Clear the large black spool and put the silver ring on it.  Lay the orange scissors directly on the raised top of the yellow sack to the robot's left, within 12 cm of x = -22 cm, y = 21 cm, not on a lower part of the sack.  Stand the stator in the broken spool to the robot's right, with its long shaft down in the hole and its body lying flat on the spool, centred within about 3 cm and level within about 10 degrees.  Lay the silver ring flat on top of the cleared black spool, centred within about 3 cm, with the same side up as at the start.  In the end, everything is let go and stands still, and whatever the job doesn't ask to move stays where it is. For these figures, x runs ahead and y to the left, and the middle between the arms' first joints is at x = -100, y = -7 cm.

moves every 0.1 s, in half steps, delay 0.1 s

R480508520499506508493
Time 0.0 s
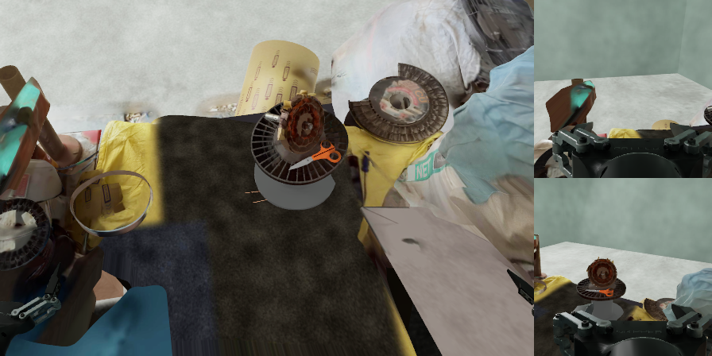C561 R597688321451528583585497552104e612705179 L397691321506527596600500493104e384698163

R459518541497510516493
R441524545497508518494e508488501
R460514527499504510500e509460489
R462522525495504510492
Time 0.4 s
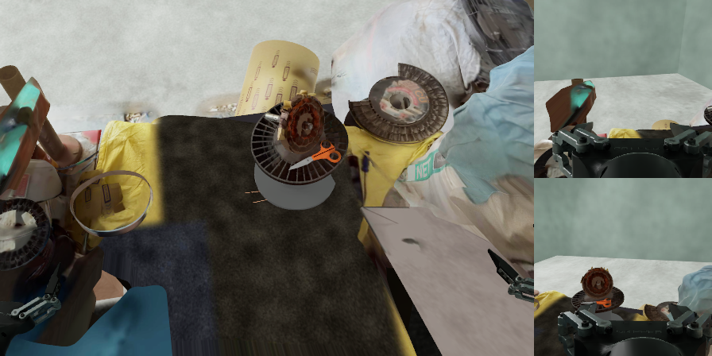C561 R591690329454523586589506546097e613705180 L397691321506527596600500493104e384698163

R457522540495510516493
R439524545495508518495e524476518
R458514526499502510500e522454504
R462524523497504508492
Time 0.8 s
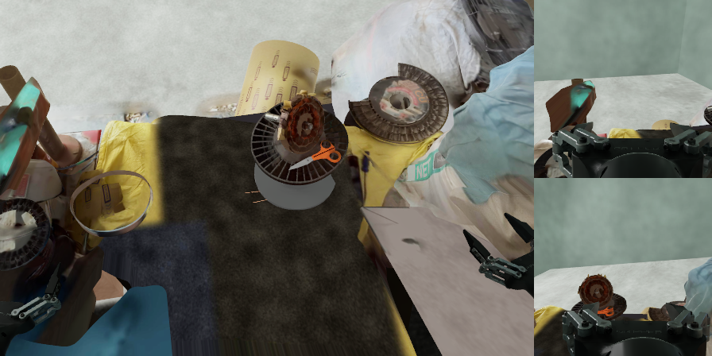C561 R583694337458520588590516540091e616702182 L397691321506527596600500493104e384698163

R459524539495510516492
R437522545495508518494e536488545
R460512527499504510500e526482528
R460518523497504510493
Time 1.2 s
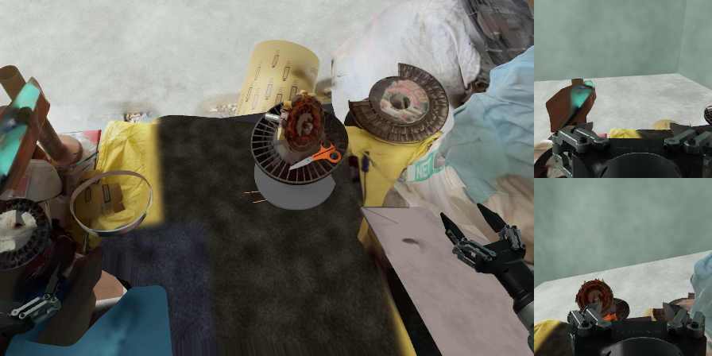C561 R576698345462518591591526533083e622698188 L397691321506527596600500493104e384698163

R457520540497510516493
R439522545498508520494
R462514525497504512500
R462514525497504510492
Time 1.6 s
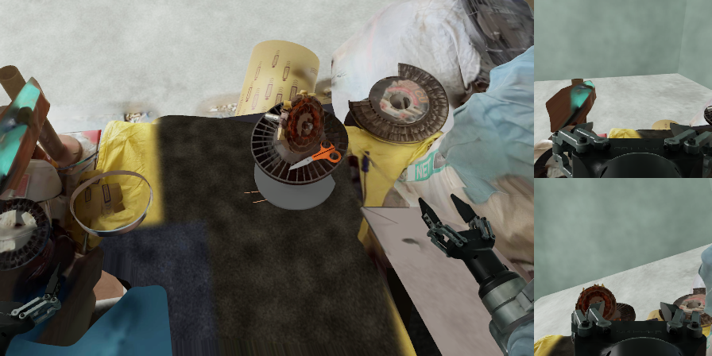C561 R568702352466516593589536526077e628697199 L397691321506527596600500493104e384698163

R457518540497510516492
R441524545497508518495
R462516525497504510500
R466516527497504510492
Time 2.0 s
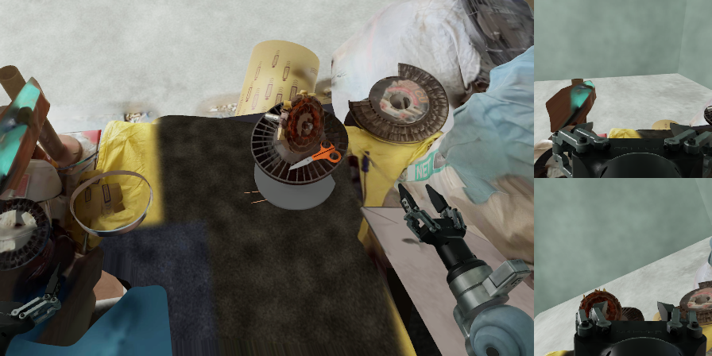C561 R560705360470514594587546520070e635693216 L397691321506527596600500493104e384698163

R461518541497510516492
R448526546495510518494
R468520527497506510500
R470520529497504508493
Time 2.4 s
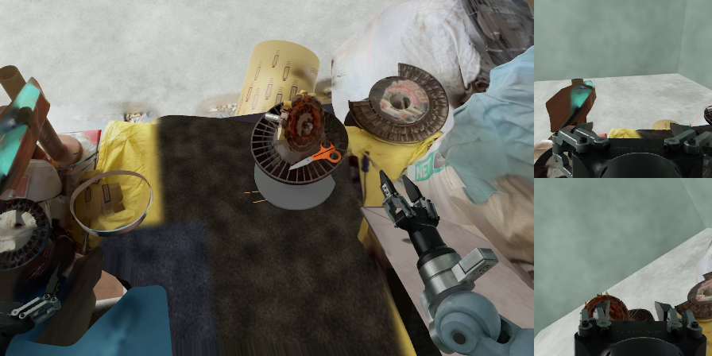C561 R552708368475513596582556514062e638682238 L397691321506527596600500493104e384698163

R463522543497510516493
R450524548497510514495
R470524527497506506500
R470520529497506508492
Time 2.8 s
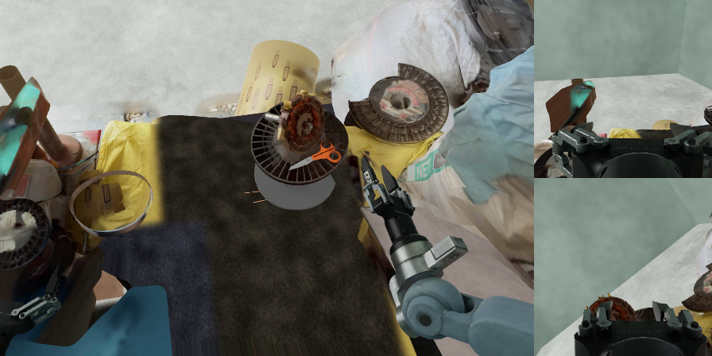C561 R545712375480512597576564508056e633667264 L397691321506527596600500493104e384698163

R463522543497512516492
R450526552496512522494e467628567
R467526539495512518500e474598546
R467528543495512518492e466600545
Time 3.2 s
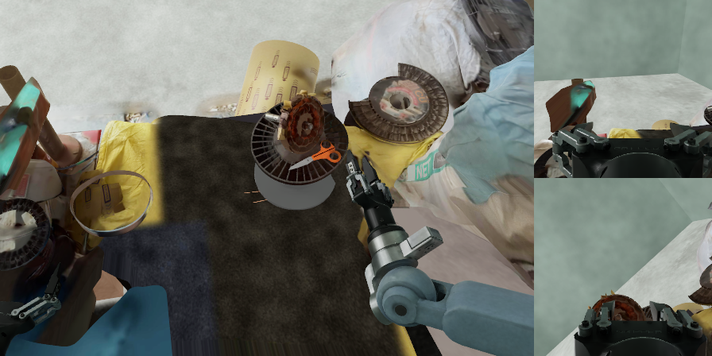C561 R537714382484512598572570504049e629679274 L397691321506527596600500493104e384698163

R462528547491510517492
R479516532493506509495
R499500512
R504502502
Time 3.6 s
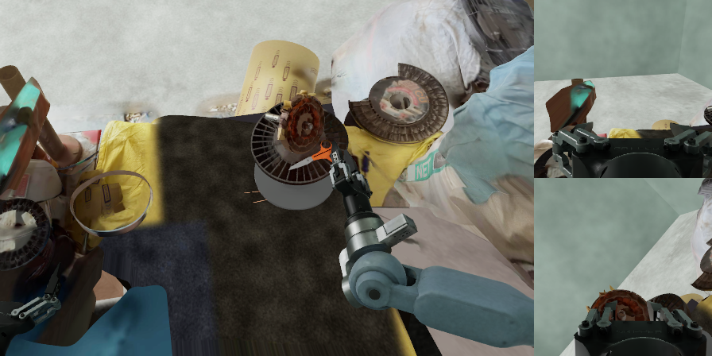C561 R531718389487515598565576497042e623691282 L397691321506527596600500493104e384698163

hold
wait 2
R486506519504494502500
R473512532508488501500
R479522532504490500500
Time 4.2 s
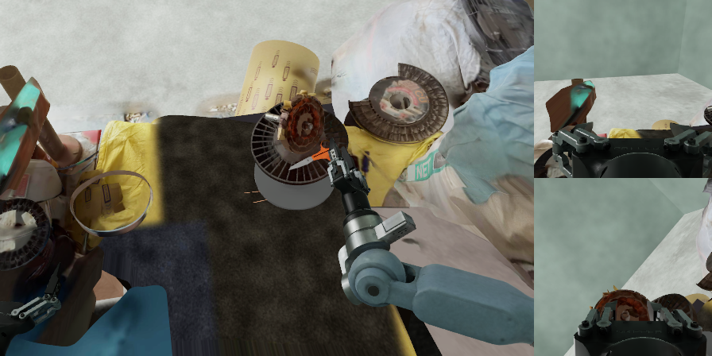C561 R529718391484512598564576501042e623691283 L397691321506527596600500493104e384698163

R492518519e493488515
R489512515502496500492e491482517
R485504517506494500492
R489510517504494500494
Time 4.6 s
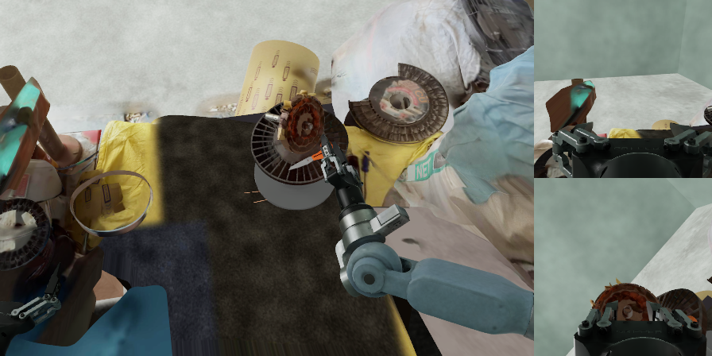C561 R525720395479510597564576506038e621691286 L397691321506527596600500493104e384698163

R491510515e493488513
R493510513500496500500e493484515
R491500511
R497502510502498498500
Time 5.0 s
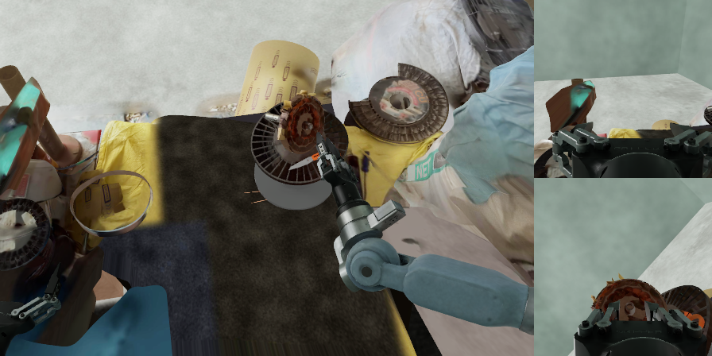C561 R523722398476508597564576509034e619690288 L397691321506527596600500493104e384698163

R493504507
R495506508502498500500
R493504507
R498506504e498490504
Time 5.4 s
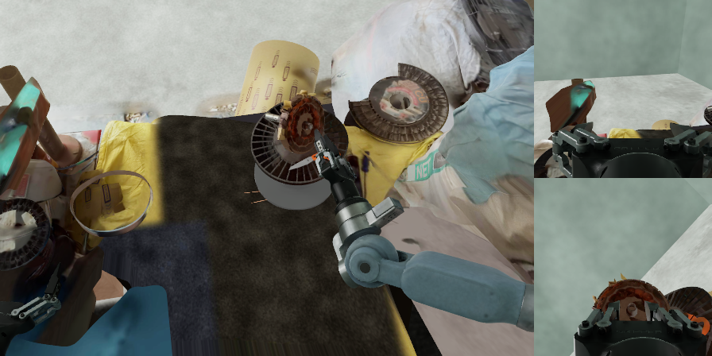C561 R522722400475507597564576512034e619690289 L397691321506527596600500493104e384698163

Re500488504
hold
hold
hold
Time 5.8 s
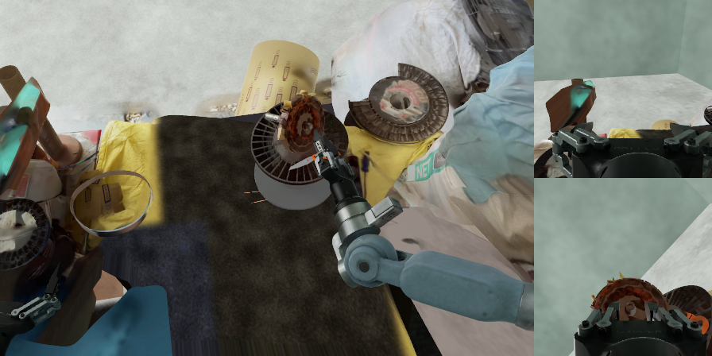C561 R522723400475507596564576511034e618690290 L397691321506527596600500493104e384698163

R498502506
R495502512
R493502515
R491502515e491488515
R491500517e489484515
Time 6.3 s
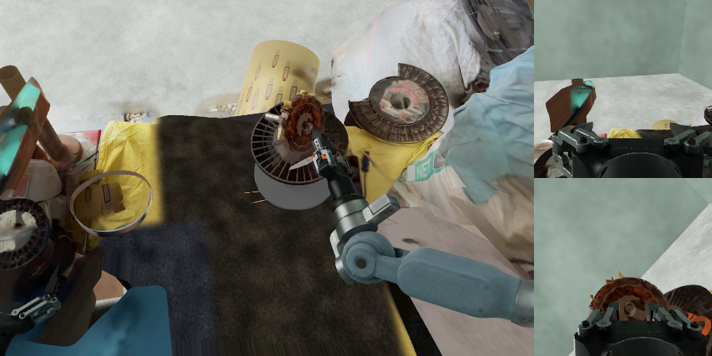C561 R521723402475507596564576511034e617690291 L397691321506527596600500493104e384698163

R493502517
R495504514
R493504513e491492513
R495504508e495490508
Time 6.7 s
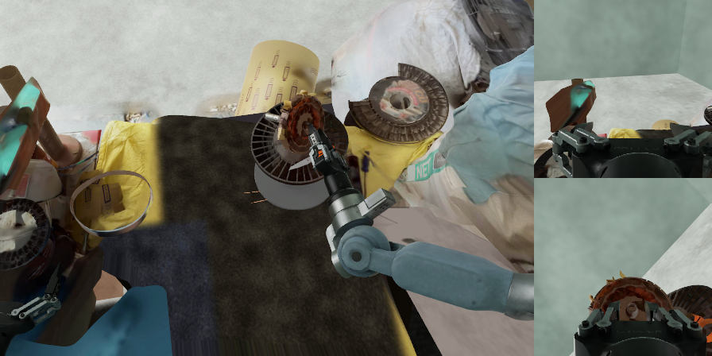C561 R519724405475507596564576511034e615690294 L397691321506527596600500493104e384698163

R495502506
R497504506
R495506506
R495506506500498500489
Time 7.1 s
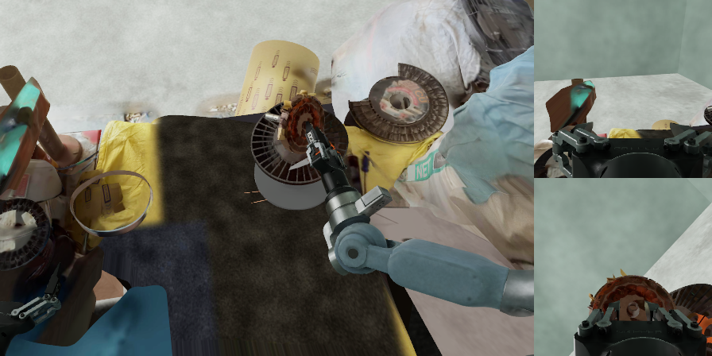C561 R518724407474507596564576512034e613690295 L397691321506527596600500493104e384698163

R493508507500498500489
R495508506498500500492
R496504502498500500474
R500502500500500500476
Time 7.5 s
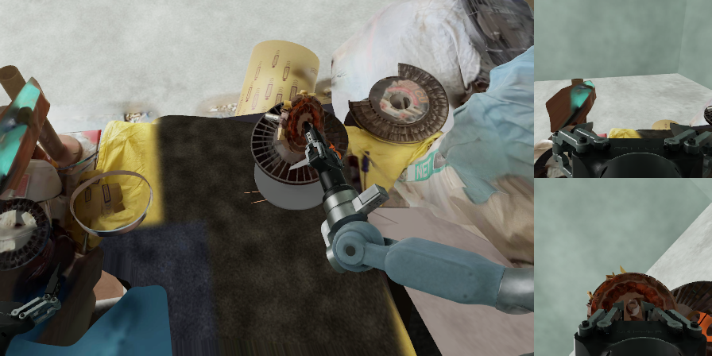C561 R517726408474507596564576512019e612690296 L397691321506527596600500493104e384698163

R498498500500500500486
R498498500500500500486
R500498500500500500486
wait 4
R500480500
R500460500
R509426507496500496490
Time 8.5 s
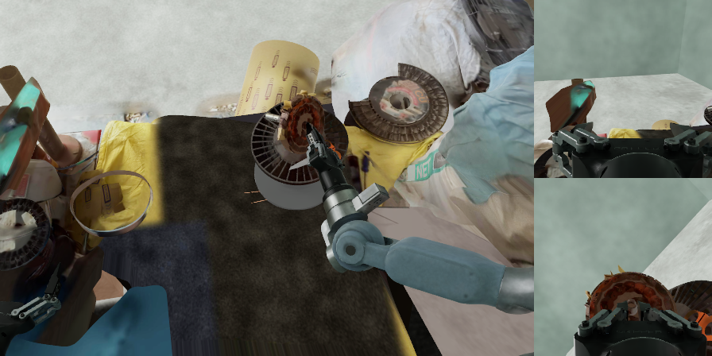C561 R517726408474510596565576510015e613689296 L397691321506527596600500493104e384698163

R516392519491498493490
R537372539487500487490
R553366554487502483490
R557380562493502487490
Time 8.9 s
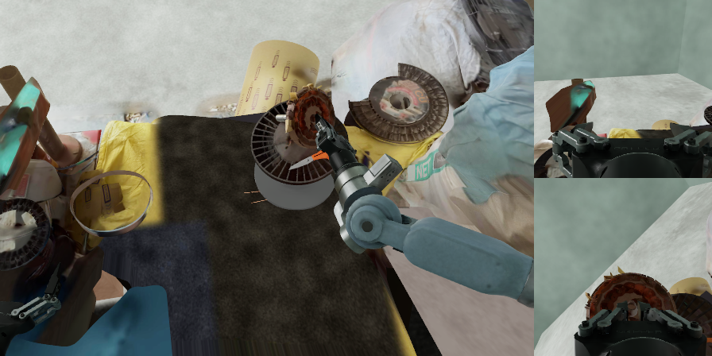C561 R523718410476530592573568497015e616680294 L397691321506527596600500493104e384698163

R559400563497504488490
R559426557495504486490
R533438539500502494490
R532438542502502496490
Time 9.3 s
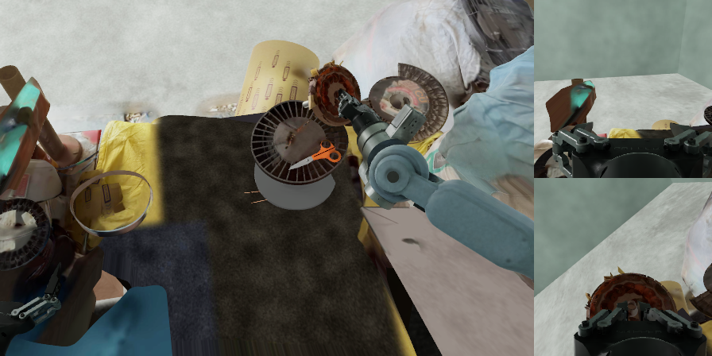C561 R535710419482543588580558488015e617672293 L397691321506527596600500493104e384698163

R538444547497502490490
R557442560495504486490
R542442547502504494490
R540454543502504494490
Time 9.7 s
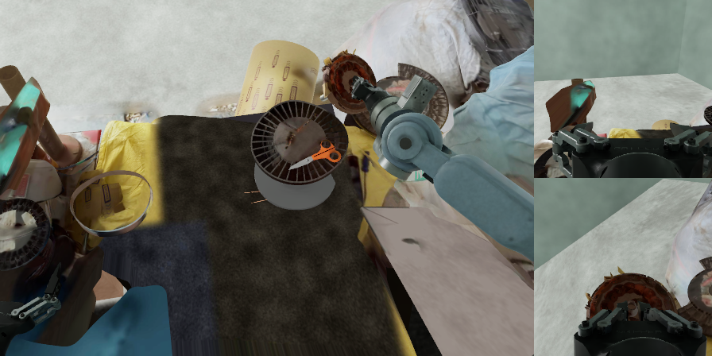C561 R543708426487551585585550483015e614669295 L397691321506527596600500493104e384698163

R542470545497502486490
R559470555495504484490
R544462543501506492490
R542466543503506492490
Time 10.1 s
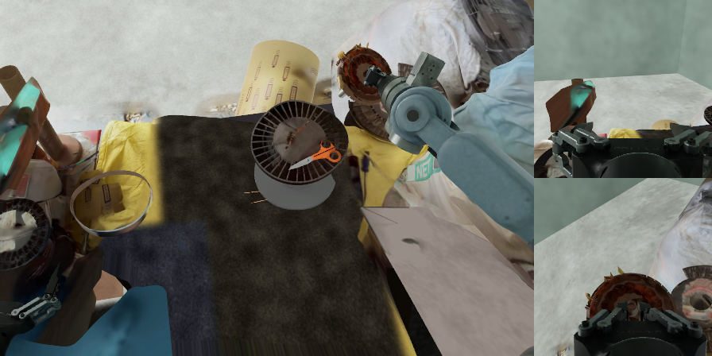C561 R552710433493559581590539479015e610666299 L397691321506527596600500493104e384698163

R540480547501502488490
R553486554499504486490
R541476541501504492490
R539480539503504492490
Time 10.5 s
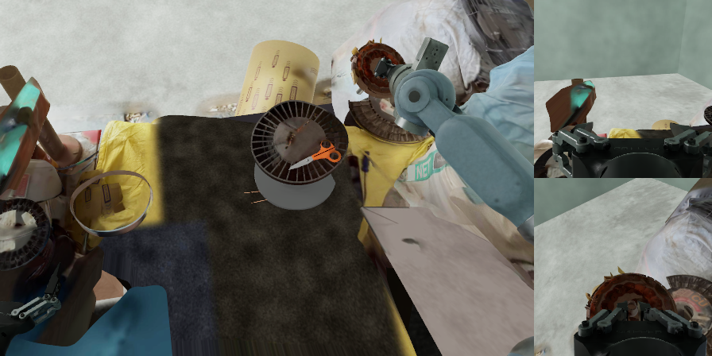C561 R561713439500563578593529476015e606665303 L397691321506527596600500493104e384698163

R538488545503502488490
R548498550501504486490
R539492535501504492490
R541494535501504492490
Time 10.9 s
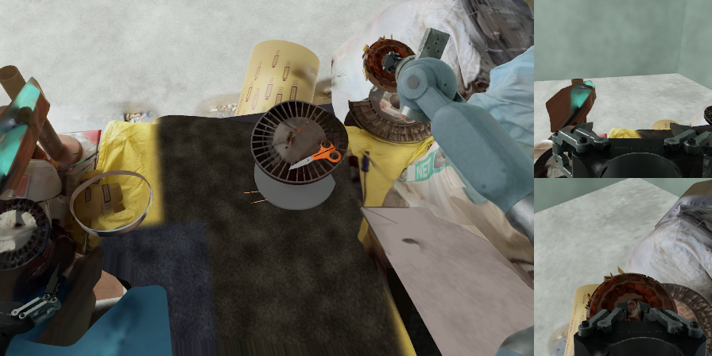C561 R569717446507565576595520474015e601665306 L397691321506527596600500493104e384698163

R542500543501502488490
R548506546501504486490
R541498533501506490490
R537490529503506492490
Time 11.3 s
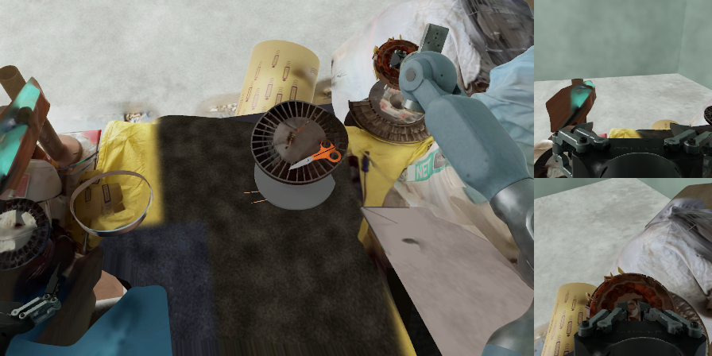C561 R576723452513567573596510473015e595666310 L397691321506527596600500493104e384698163

R529488532503502492490
R526490528502502494490e469488515
R528488524504504496490e475486512
R528478524505504494490
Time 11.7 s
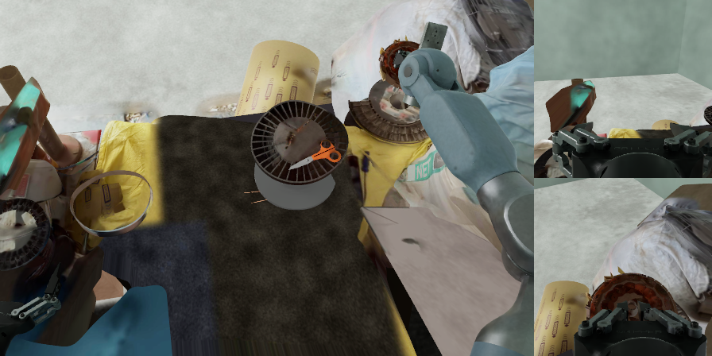C561 R581728455517568571596505472015e590667313 L397691321506527596600500493104e384698163

R522468524506504496490
R514472519
R511478515
R515480515504502496490
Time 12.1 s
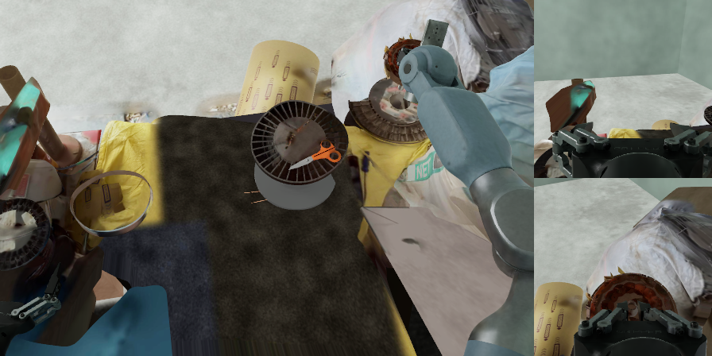C561 R583728457520568571596502471015e586667315 L397691321506527596600500493104e384698163

R515478517504502496490
R513476517506502498490
R513476515506502498490
R513474513506502498490e492484501
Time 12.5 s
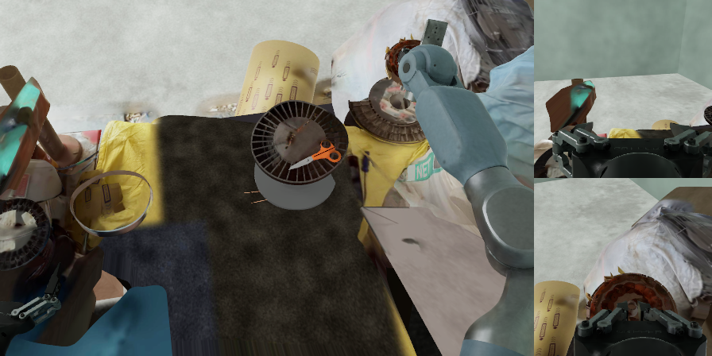C561 R585729458521568570596500471015e584668316 L397691321506527596600500493104e384698163

R509472511e494482500
R505464514508502499490
R505456516508502501490
R503460514508502501490
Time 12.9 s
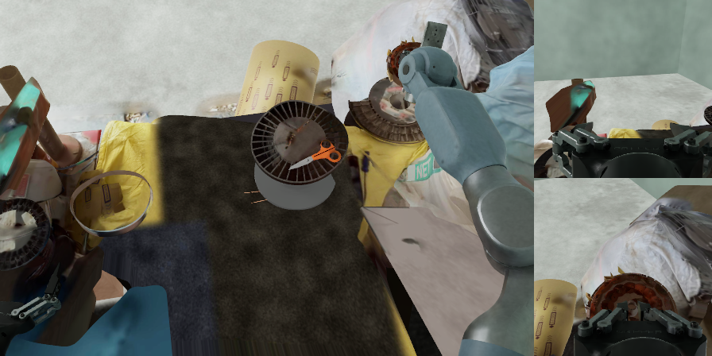C561 R586731458522568570596499471015e583667316 L397691321506527596600500493104e384698163

R503462512506502500490
R503464512506500500490
R503462514508500501490
R507462513508502501490
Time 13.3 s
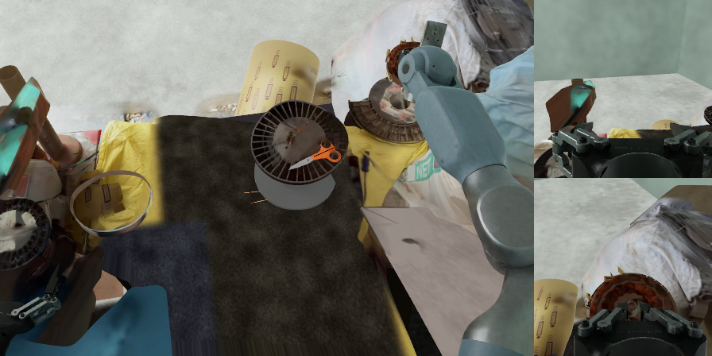C561 R585731458521568570596499472015e583667316 L397691321506527596600500493104e384698163

R509462513508502499490
R507462513508502499490
R507462513508502499490
R507480515504502500490
R507500515502502502490
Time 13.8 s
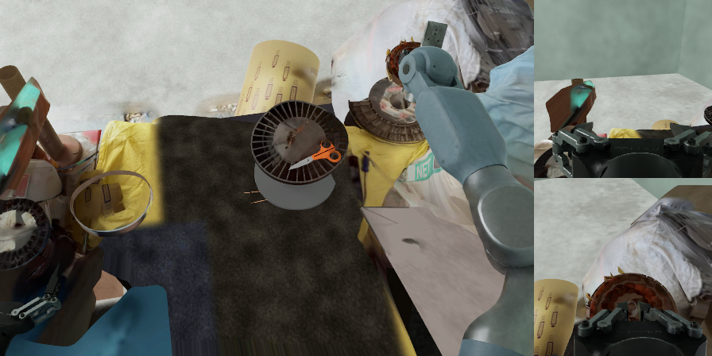C561 R585731458521568570596500471015e583668316 L397691321506527596600500493104e384698163

R509528513
R511546511502502500490
R511522511
R511518513506504500490
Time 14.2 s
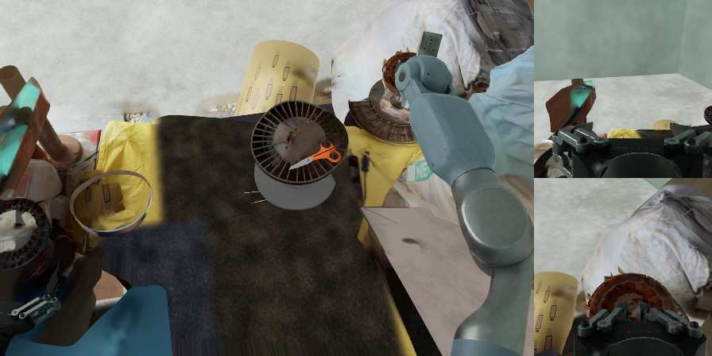C561 R585742458520571568596500472015e580673318 L397691321506527596600500493104e384698163

R511524517508504499490
R509528511
R507532509
R509524517508502499490
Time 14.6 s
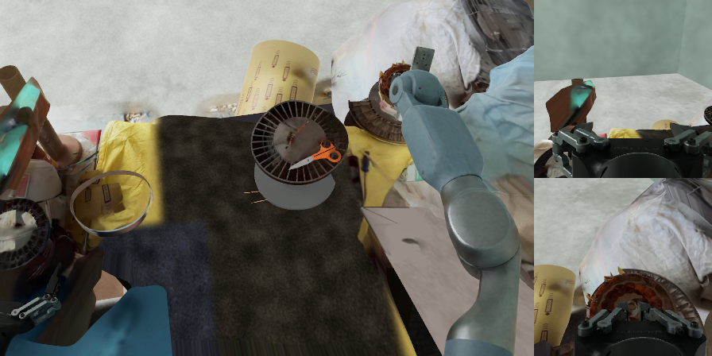C561 R585753458520571568596500471015e577679319 L397691321506527596600500493104e384698163

R513522515506502500490
R515514513506502500490
R517502515508504497490
R515496515508504497490
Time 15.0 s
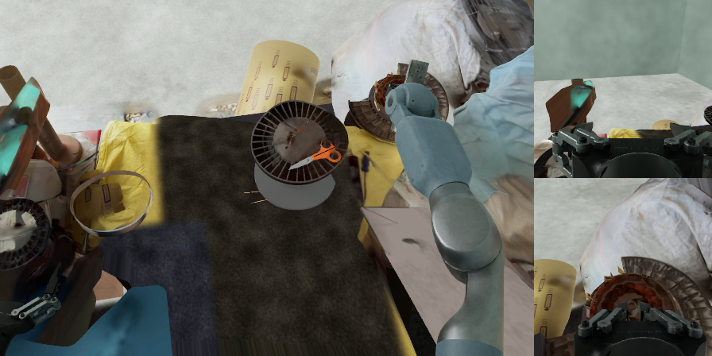C561 R584763458520571568596500472015e573685319 L397691321506527596600500493104e384698163

R513488515506502500490
R511488513
R511492511
R509496509
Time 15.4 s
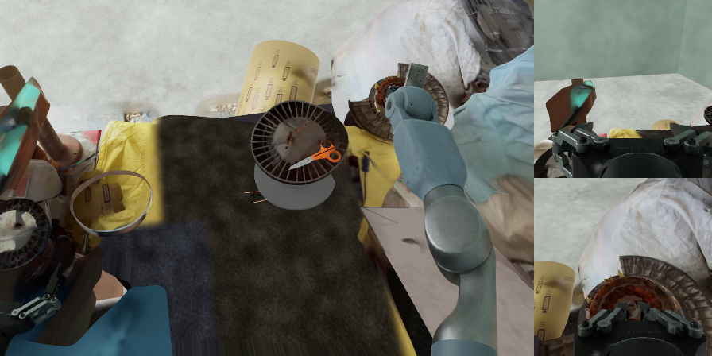C561 R585764459520570569596501471015e571687319 L397691321506527596600500493104e384698163

R509498507
R508502503
R506506502
R504510502
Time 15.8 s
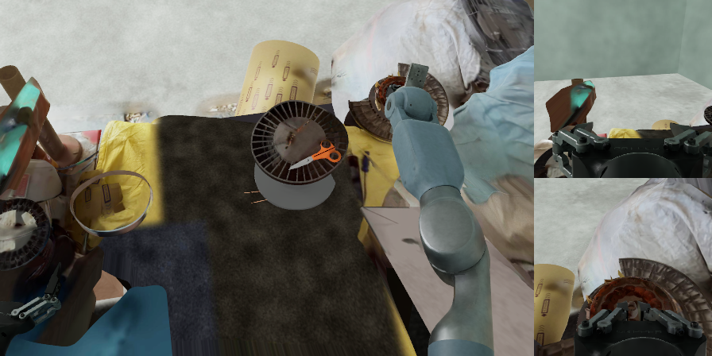C561 R585764460520569570596501471015e569689320 L397691321506527596600500493104e384698163

R506510500
R504510498
R504510498
R504510496
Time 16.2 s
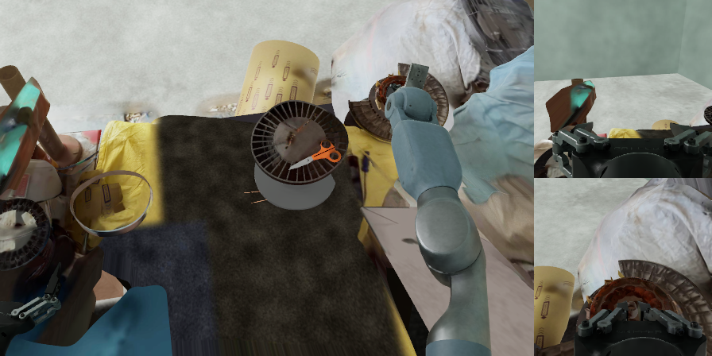C561 R586764461521568570595502470015e568690320 L397691321506527596600500493104e384698163

R504510496
R502510496
R504510496
R503510494
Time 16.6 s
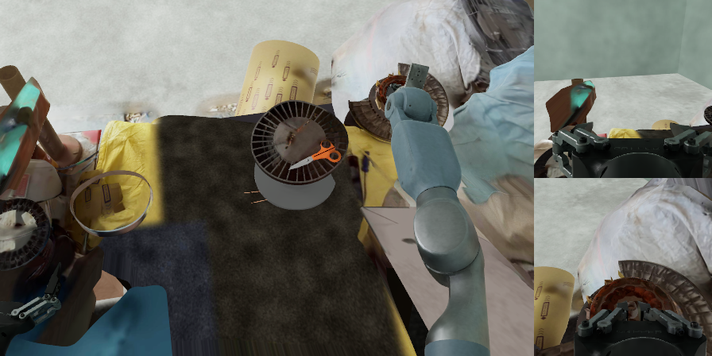C561 R586764461521568571595502470015e568690320 L397691321506527596600500493104e384698163

R503510494
R502510494
R502510496
R502510496
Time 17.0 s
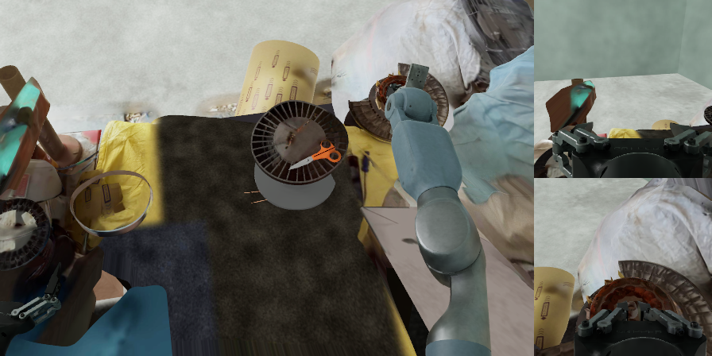C561 R586764461521568571596502470015e568690320 L397691321506527596600500493104e384698163

R504510496
R502510494
R502510494
R502510494
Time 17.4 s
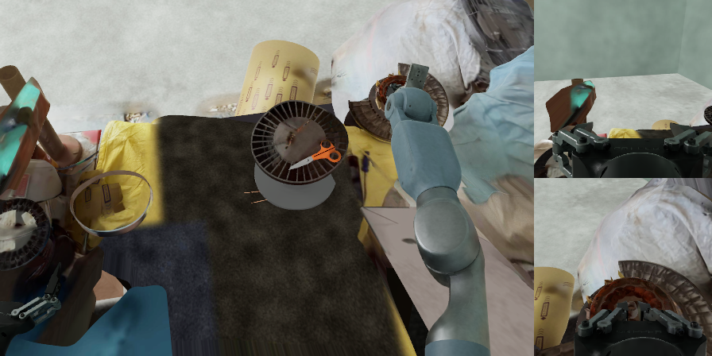C561 R586764461521568571595502470015e568690320 L397691321506527596600500493104e384698163

R502510496
R502510496
R503510494
R502510494
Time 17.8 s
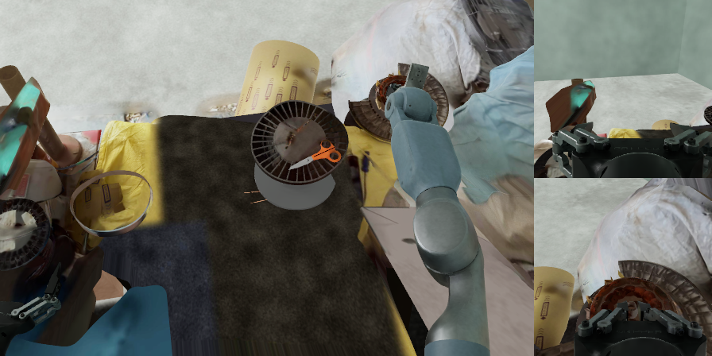C561 R586764461521568571595502470015e567690320 L397691321506527596600500493104e384698163

R502510494
R502510496
R502510496
R502510496
